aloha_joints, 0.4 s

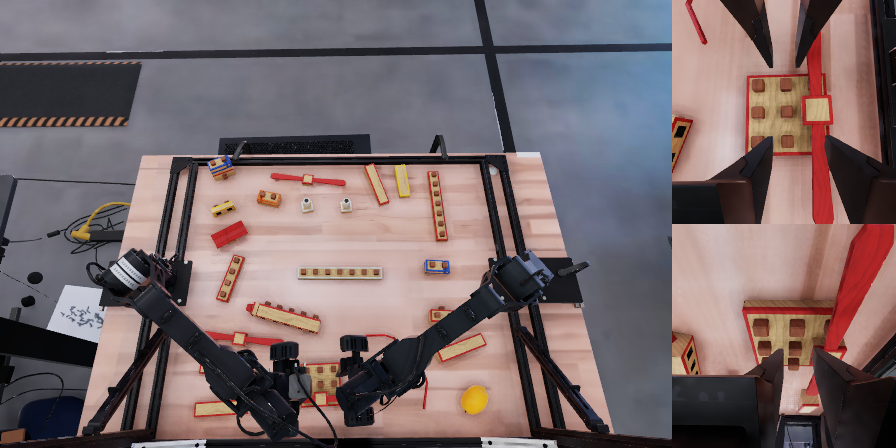R joints 33 127 99 -35 14 -153, -248 7 65, -2 49 -87, -100 -4 0, 19. L joints -42 114 85 -40 -20 -40, -262 89 87, 3 -48 -87, -100 -3 -1, 37. Camera -301 15 1024, 42 0 -91, -1 -100 0
[-0.735, 1.982, 1.480, -0.690, -0.345, -0.700, 0.46, 0.571, 2.224, 1.720, -0.604, 0.252, -2.677, 0.24]

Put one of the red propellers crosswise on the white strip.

[-0.758, 2.027, 1.523, -0.682, -0.363, -0.723, 0.45, 0.571, 2.224, 1.720, -0.604, 0.252, -2.677, 0.23]
